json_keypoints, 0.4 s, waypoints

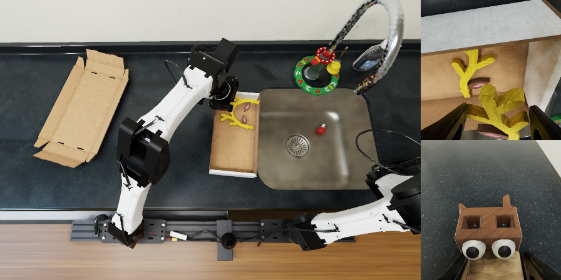R 171 -701 21, 6 -92 -39, -100 -6 -2, 42. L 408 -64 91, 3 -39 -92, 95 -27 14, 54. Camera 90 1 780, 26 1 -96, 0 -100 -1
{"right": {"points": [163.6, -590.5, 67.6, 202.1, -698.9, 21.5, 140.5, -702.8, 20.5]}, "left": {"points": [404.1, -17.5, 201.6, 443.2, -73.8, 96.3, 372.6, -54.0, 85.6]}}

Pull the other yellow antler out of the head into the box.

{"right": {"points": [171.1, -590.2, 66.2, 232.0, -697.8, 20.9, 124.3, -703.9, 19.2]}, "left": {"points": [405.0, -16.5, 153.3, 439.1, -70.9, 46.4, 374.8, -52.7, 37.9]}}
